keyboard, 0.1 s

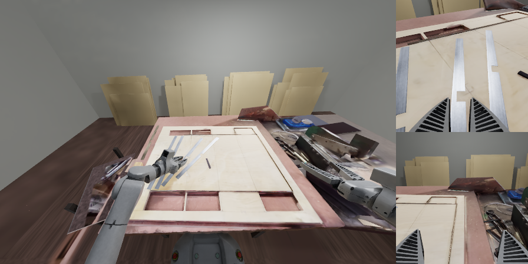R 510 431 293, -1 35 94, 100 2 1, 119. L -117 597 470, 42 56 71, 85 1 -52, 29. Base. Camera 632, -2 62 79, 100 3 0

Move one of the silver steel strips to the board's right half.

R> x1 L> s1 x15
